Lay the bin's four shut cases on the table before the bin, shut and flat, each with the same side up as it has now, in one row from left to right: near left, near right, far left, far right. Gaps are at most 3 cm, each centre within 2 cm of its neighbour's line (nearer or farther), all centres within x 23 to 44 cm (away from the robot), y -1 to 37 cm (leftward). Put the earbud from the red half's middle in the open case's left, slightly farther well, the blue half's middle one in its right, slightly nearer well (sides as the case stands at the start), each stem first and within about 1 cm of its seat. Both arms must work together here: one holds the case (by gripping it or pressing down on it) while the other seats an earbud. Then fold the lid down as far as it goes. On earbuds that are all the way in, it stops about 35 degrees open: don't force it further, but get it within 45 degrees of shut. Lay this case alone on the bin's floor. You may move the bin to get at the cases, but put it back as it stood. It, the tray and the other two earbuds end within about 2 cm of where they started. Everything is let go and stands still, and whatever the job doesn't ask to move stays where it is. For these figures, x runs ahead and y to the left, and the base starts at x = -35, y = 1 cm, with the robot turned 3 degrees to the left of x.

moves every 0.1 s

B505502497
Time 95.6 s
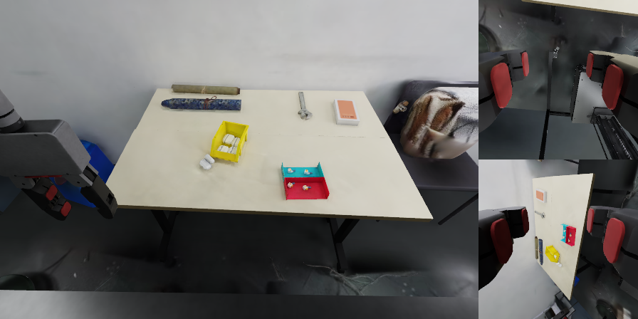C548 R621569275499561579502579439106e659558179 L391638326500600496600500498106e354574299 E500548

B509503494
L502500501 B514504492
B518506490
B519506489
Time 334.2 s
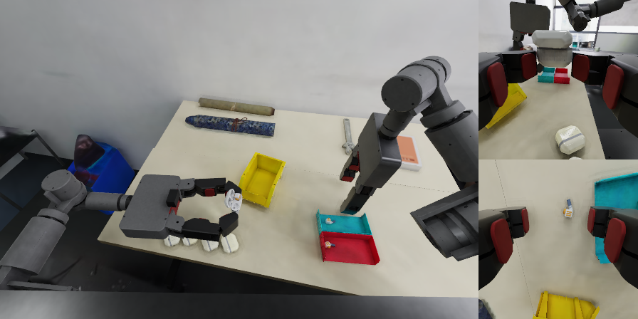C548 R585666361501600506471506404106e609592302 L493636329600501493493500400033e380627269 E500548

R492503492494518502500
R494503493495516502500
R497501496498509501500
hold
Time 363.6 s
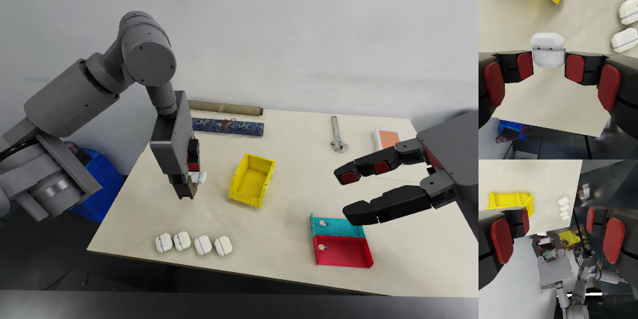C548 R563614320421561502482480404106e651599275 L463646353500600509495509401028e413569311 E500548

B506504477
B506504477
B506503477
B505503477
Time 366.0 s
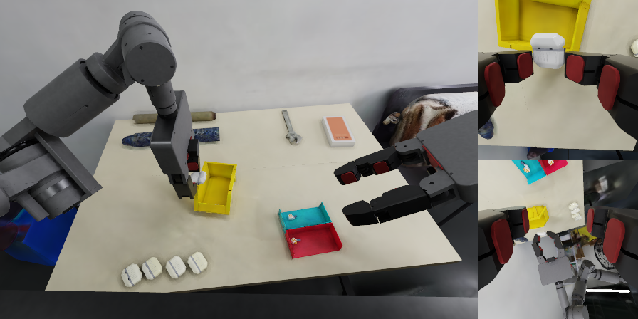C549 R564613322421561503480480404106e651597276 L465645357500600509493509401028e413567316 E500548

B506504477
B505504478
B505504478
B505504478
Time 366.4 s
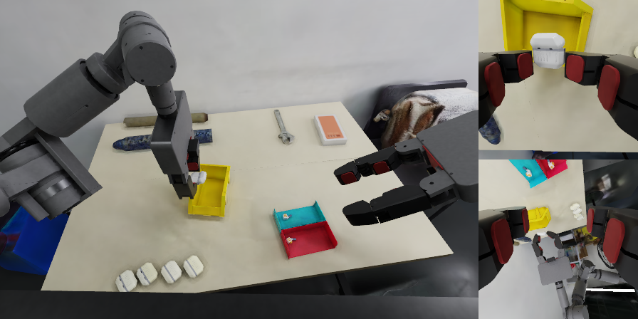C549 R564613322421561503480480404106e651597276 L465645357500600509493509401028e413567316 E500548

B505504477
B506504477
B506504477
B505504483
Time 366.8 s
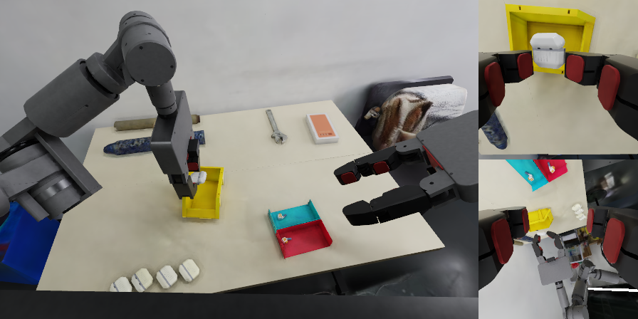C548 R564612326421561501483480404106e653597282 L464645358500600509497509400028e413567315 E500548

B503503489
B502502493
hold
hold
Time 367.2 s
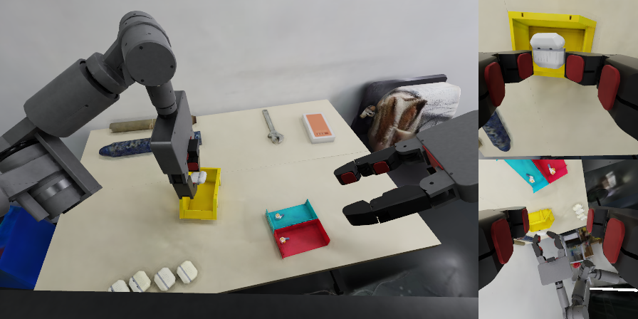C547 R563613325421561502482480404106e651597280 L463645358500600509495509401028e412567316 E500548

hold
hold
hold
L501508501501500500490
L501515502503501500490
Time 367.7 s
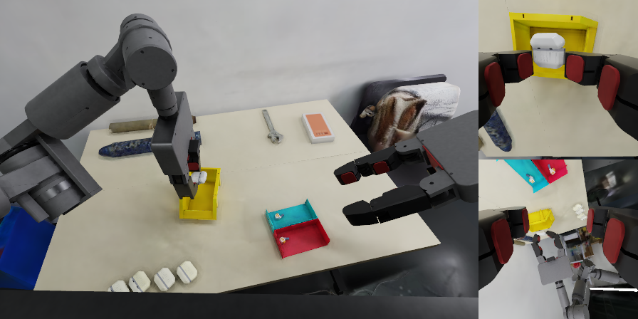C547 R563613325421561502482480404106e651597280 L463647359500599510494510401028e412569316 E500548

L502526502503501500490
L502533502504500500490
L501534501e497533492
L500532500e500529492
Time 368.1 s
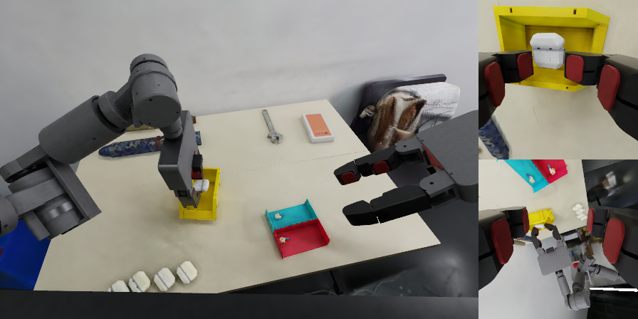C547 R563613325421561502482480404106e651597280 L463659360500599515494515401028e410580314 E500548

L499525500
L500519500
L500515500
L500513500
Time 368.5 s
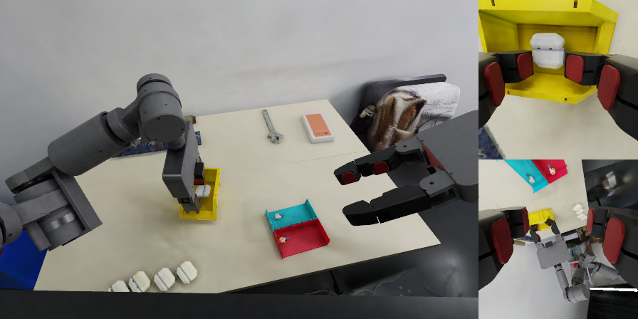C547 R563613325421561502482480404106e651597280 L464667359500599515494515401028e409585312 E500548

L500510499
L501507500e503510495
L500500500 B500500500
L500500500
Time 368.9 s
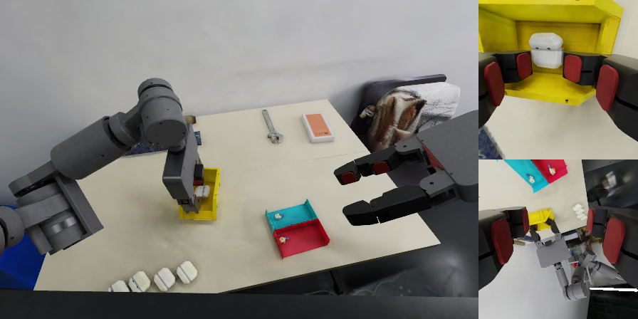C547 R563613325421561502482480404106e651597280 L463668360499599515494515401029e409587312 E500548

L504498498499501499480
L502497499500500500481
L501499500500500500481
L501500500500500500481
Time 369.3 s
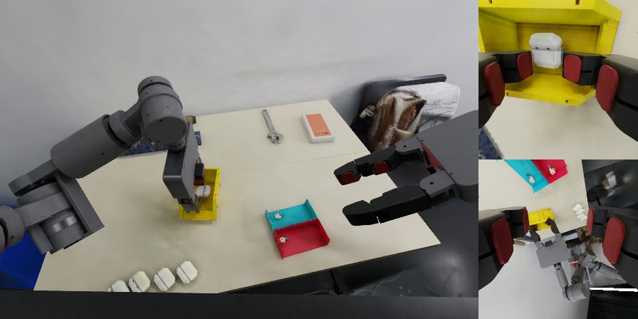C547 R563613325421561502482480404106e651597280 L463667360500599515494515401028e410586312 E500548

hold
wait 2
L500499497
L500499495
L500501495
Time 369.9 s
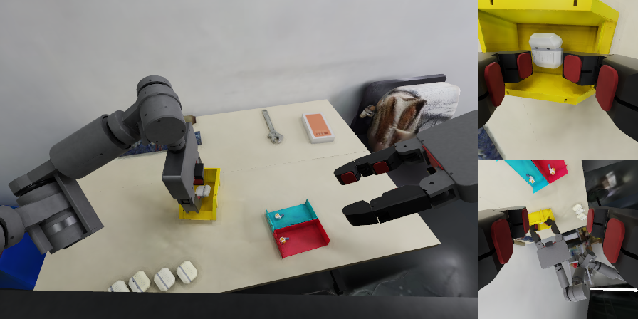C547 R563613325421561502482480404106e651597280 L464667359500599515494515401028e410586312 E500548

L499502496
L499502498499500500540
L500502500499500500540
L500501500500500500540e503505498
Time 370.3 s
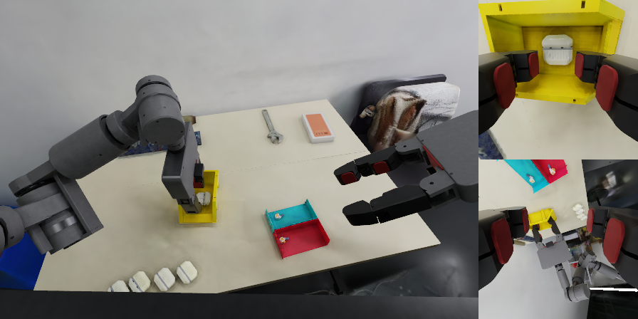C547 R563613325421561502482480404106e651597280 L463666359500599515494515401054e410587312 E500548

L500500500500500500504
L500500500500500500520
L500505496
L500505496500500500512
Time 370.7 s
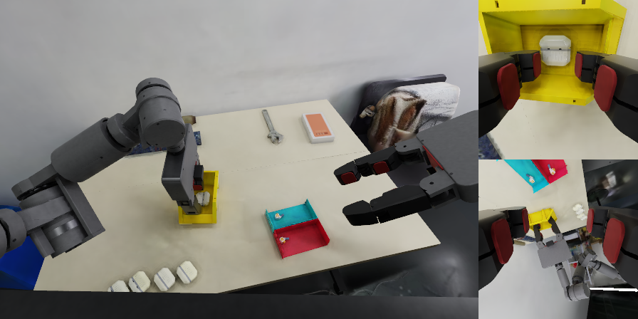C547 R563613325421561502482480404106e651597280 L463667358500599515494515401065e410588311 E500548

L500502498
hold
L500500500500500500509
hold
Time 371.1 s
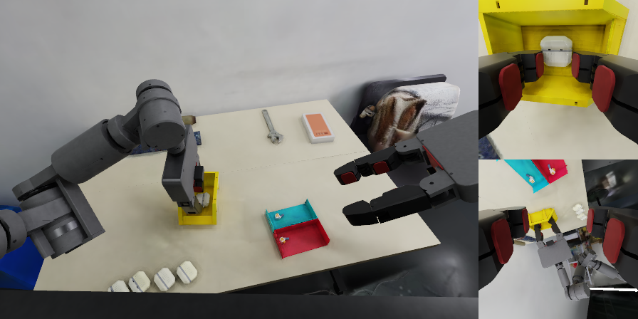C547 R563613325421561502482480404106e651597280 L463667358500599515494515401060e410589311 E500548

L500500500500500500505
L500500500500500500507
hold
L500501500500500500509
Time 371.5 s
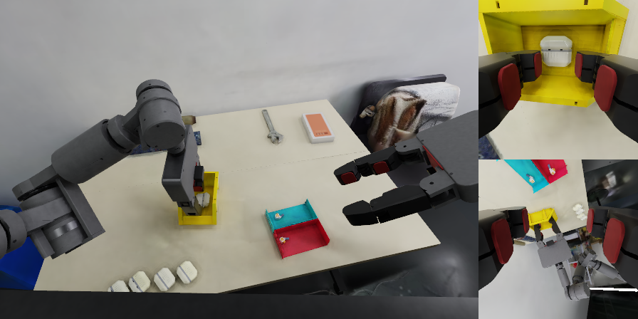C547 R563613325421561502482480404106e651597280 L463667358500599515494515401068e410589311 E500548

hold
hold
L500500500500500500511
hold
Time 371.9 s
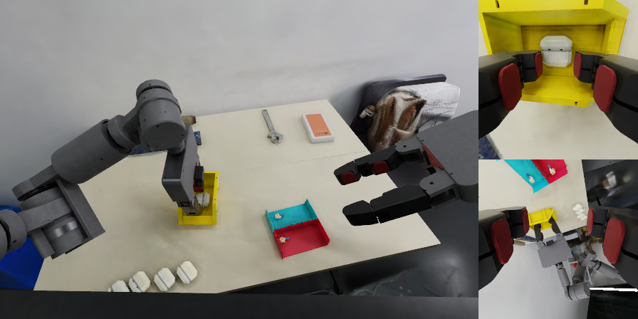C547 R563613325421561502482480404106e651597280 L463668358500599515494515401059e410589311 E500548

hold
L500500500500500500512
hold
L500500500500500500505
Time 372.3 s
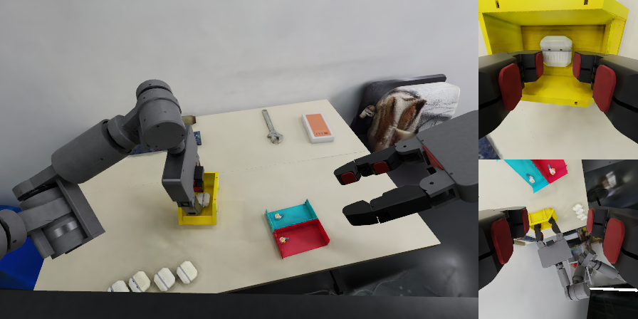C547 R563613325421561502482480404106e651597280 L463668358500599515494515401065e410589311 E500548

L500500500500500500507
hold
L500501500500500500509
hold
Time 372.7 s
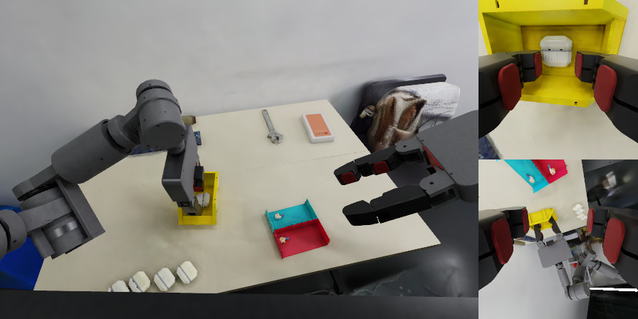C547 R563613325421561502482480404106e651597280 L463668358500599515494515401058e410589311 E500548

hold
L500500500500500500512
hold
hold
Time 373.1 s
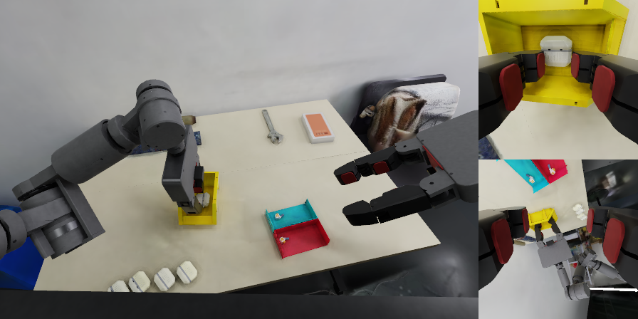C547 R563613325421561502482480404106e651597280 L463668358500599515494515401062e410589311 E500548

L500500500500500500511
hold
L500500500500500500505
L500500500500500500506
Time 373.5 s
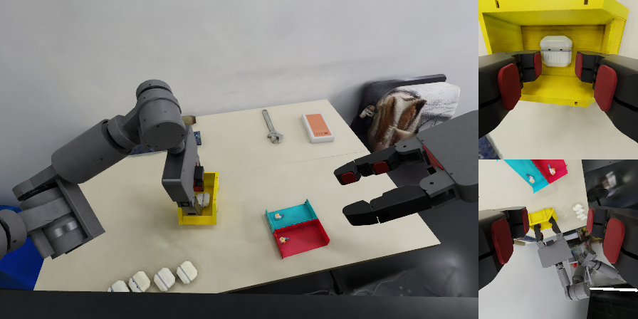C547 R563613325421561502482480404106e651597280 L463668358500599515494515401060e410589311 E500548

hold
L500500500500500500509
hold
hold
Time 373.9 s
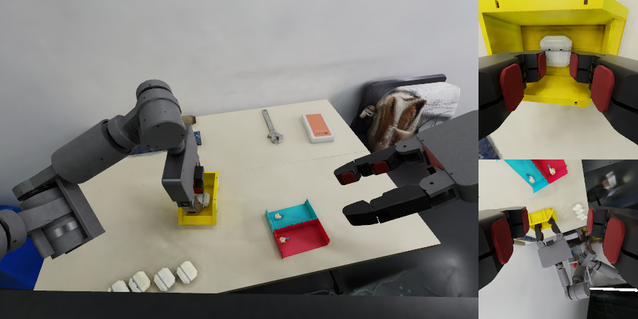C547 R563613325421561502482480404106e651597280 L463668358500599515494515401059e410589311 E500548

L500501500500500500511
hold
hold
L500500500500500500513
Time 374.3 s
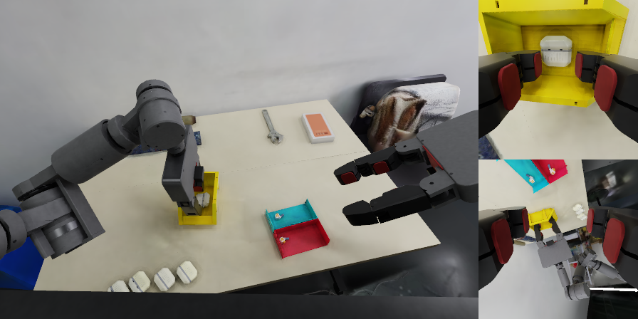C547 R563613325421561502482480404106e651597280 L463668358500599515494515401064e410589311 E500548

hold
hold
L500500500500500500507
hold
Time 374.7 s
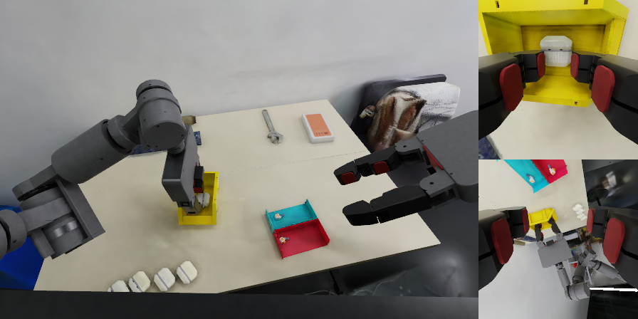C547 R563613325421561502482480404106e651597280 L463668358500599515494515401060e410589311 E500548

L500500500500500500509
hold
hold
L500501500500500500508
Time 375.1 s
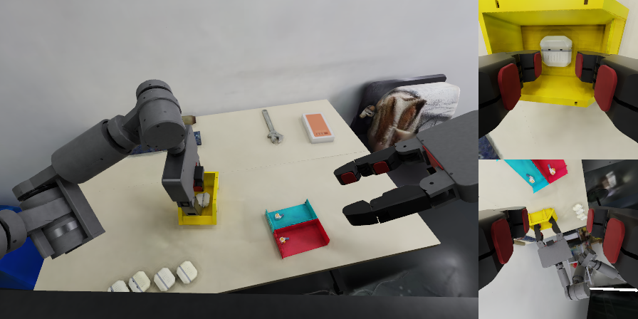C547 R563613325421561502482480404106e651597280 L463668358500599515494515401067e410589311 E500548

hold
hold
L500500500500500500513
hold
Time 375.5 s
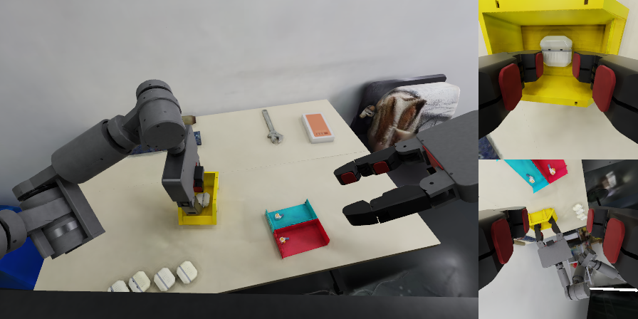C547 R563613325421561502482480404106e651597280 L463668358500599515494515401059e410589311 E500548

hold
L500501500500500500510
hold
L500497500499498500507
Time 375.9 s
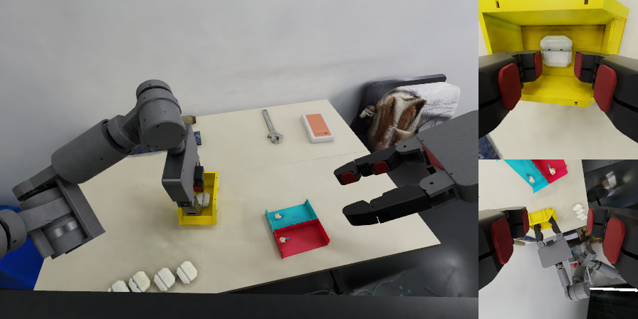C547 R563613325421561502482480404106e651597280 L463668358500599515495515401067e410588311 E500548

L500494500499496499500
L500490499498497499500
L500486497496499500508
L500485492494500500509
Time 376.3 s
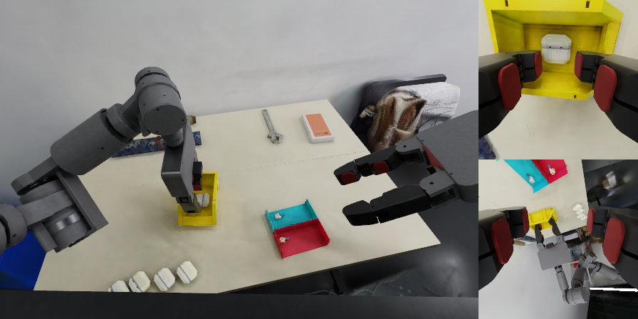C547 R563613325421561502482480404106e651597280 L463663356500599510498510401071e412585312 E500548

L501486488493500500511
L501491491494500500532
L501495497495500500539
L500498499496500500510e500485504
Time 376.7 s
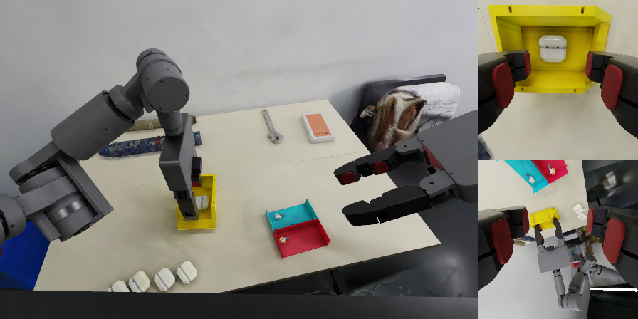C547 R563613325421561502482480404106e651597280 L463660353499600501498501400106e414579313 E500548

Le498487504
hold
hold
hold
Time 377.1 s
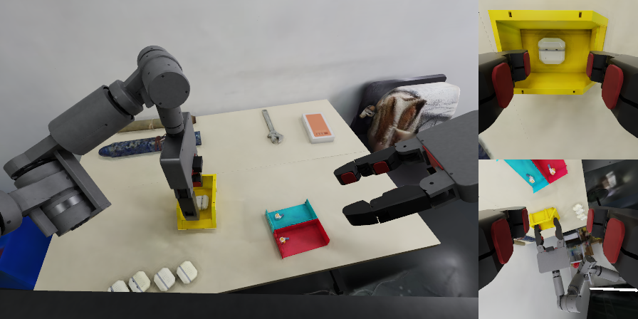C547 R563613325421561502482480404106e651597280 L463660353500600501498501400106e414576314 E500548

hold
L500500503499501500500
L501500505499502500500
L501500507500503500500
L501500508500504500500
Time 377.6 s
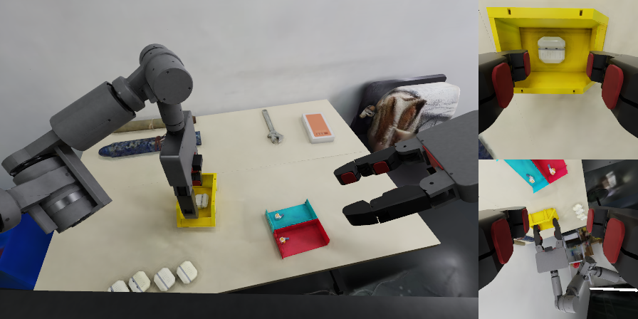C547 R563613325421561502482480404106e651597280 L462660355499600499495499400106e415574315 E500548

L501500509
L501500510
L501500510
L501500510
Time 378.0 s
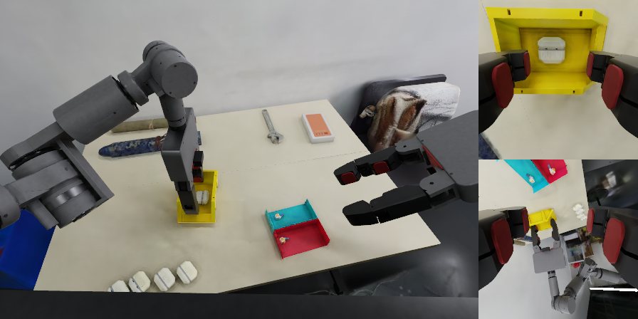C547 R563613325421561502482480404106e651597280 L463660359499600499494499400106e417571315 E500548

L502500509
L502500507
L501496501
L500493497
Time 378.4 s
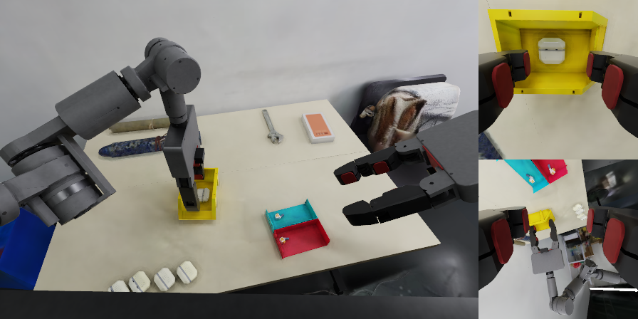C547 R563613325421561502482480404106e651597280 L464659361499600499493499400106e418568315 E500548

L499482496
L500471496
L497464490
L493462483
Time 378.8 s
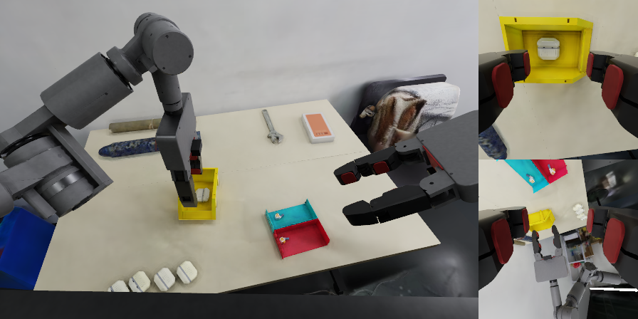C547 R563613325421561502482480404106e651597280 L463647357499600499493499400106e417564316 E500548

L491466482
L491471483
L496485490
L499496497
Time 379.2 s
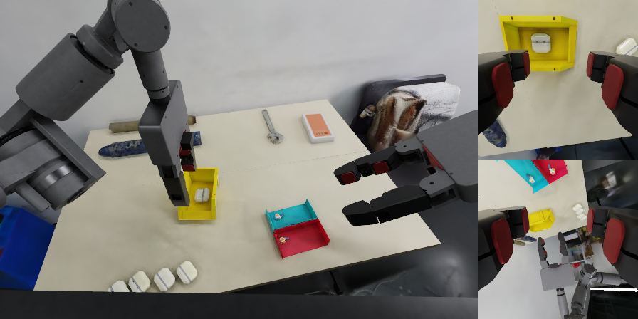C547 R563613325421561502482480404106e651597280 L460637352499600500493500400106e415561316 E500548

hold
hold
hold
hold
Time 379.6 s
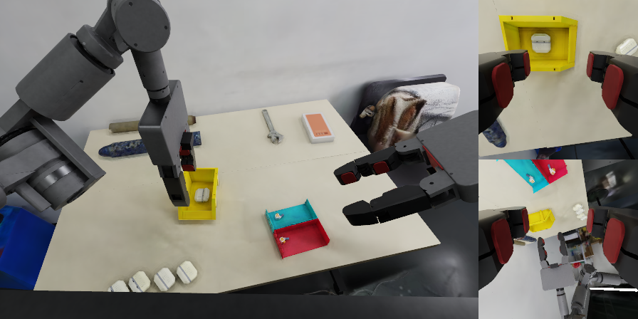C547 R563613325421561502482480404106e651597280 L460637352499600500493500400106e415561316 E500548

hold
hold
hold
hold
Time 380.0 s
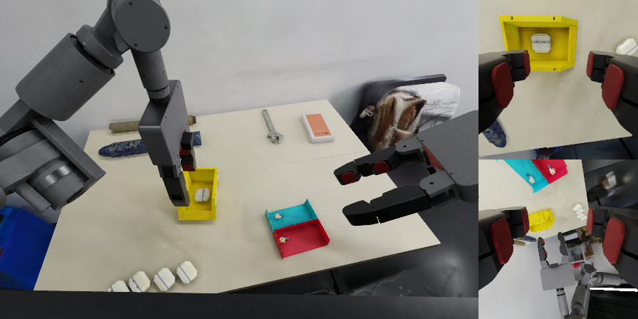C547 R563613325421561502482480404106e651597280 L460637352499600500493500400106e415561316 E500548

hold
hold
hold
hold
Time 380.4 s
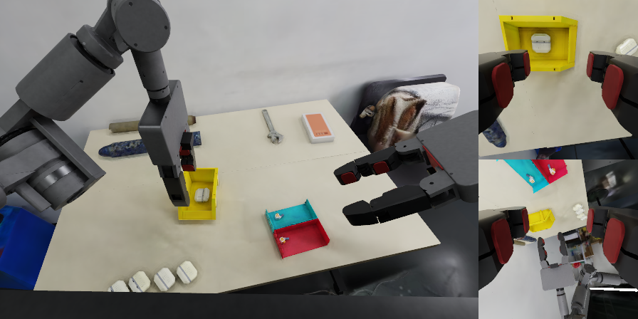C547 R563613325421561502482480404106e651597280 L460637352499600500493500400106e415561316 E500548

done
